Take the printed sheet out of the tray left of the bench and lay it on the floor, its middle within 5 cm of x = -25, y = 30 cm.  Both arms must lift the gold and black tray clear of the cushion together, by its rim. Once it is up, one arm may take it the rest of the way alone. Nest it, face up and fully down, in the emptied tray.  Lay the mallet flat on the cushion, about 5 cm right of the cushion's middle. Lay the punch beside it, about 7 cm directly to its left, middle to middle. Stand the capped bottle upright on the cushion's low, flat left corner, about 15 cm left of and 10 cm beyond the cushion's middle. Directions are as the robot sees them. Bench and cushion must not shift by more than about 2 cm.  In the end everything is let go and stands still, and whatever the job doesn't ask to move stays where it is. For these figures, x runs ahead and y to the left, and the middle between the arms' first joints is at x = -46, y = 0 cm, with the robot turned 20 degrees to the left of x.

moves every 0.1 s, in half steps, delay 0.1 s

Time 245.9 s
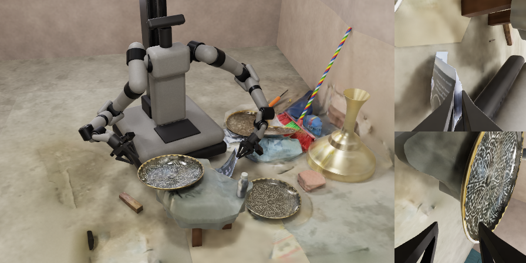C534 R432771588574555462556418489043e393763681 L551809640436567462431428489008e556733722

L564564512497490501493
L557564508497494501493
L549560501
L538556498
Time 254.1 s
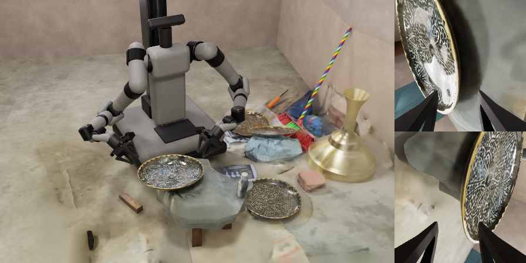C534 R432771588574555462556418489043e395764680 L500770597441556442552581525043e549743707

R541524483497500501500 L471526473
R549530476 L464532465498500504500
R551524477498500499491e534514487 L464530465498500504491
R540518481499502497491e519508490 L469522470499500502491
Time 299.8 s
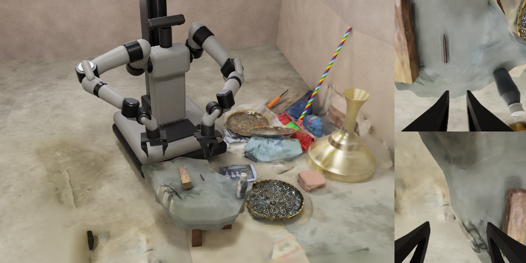C534 R455756578504600497599496515061e384685625 L509752570503597476596504527019e536697660

L508496502
L508496502
L506496501
L504498502
hold
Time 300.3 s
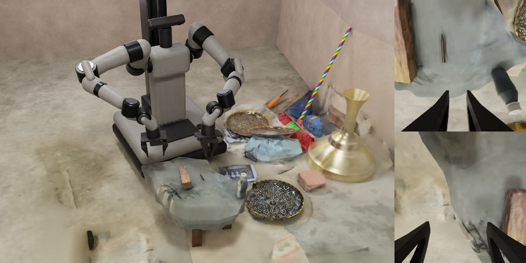C534 R455756578504600497599496515061e384685625 L509751570504597476596503527019e536697660

hold
hold
hold
hold
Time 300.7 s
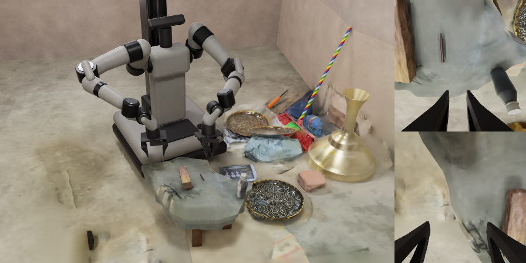C534 R455756578504600497599496515061e384685625 L510751570504597476596503527019e536696660

hold
hold
hold
hold
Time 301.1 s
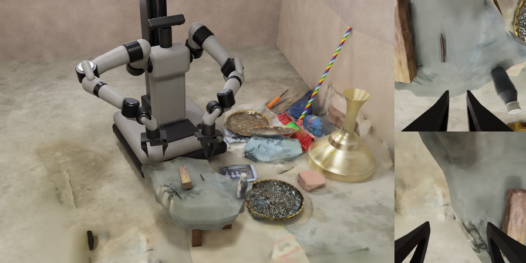C534 R455756578504600497599496515061e384685625 L510751570504597476596503527019e536696660

hold
hold
hold
hold
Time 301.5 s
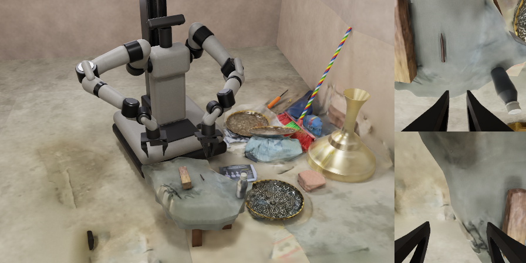C534 R455756578504600497599496515061e384685625 L510751570504597476596503527019e536696660

hold
hold
hold
hold
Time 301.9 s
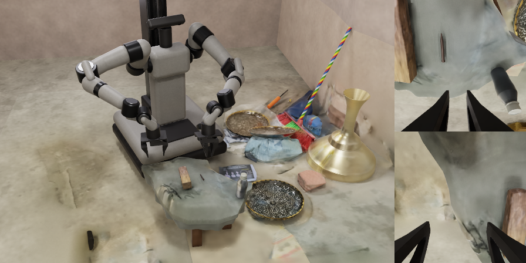C534 R455756578504600497599496515061e384685625 L510751570504597476596503527019e536696660

done
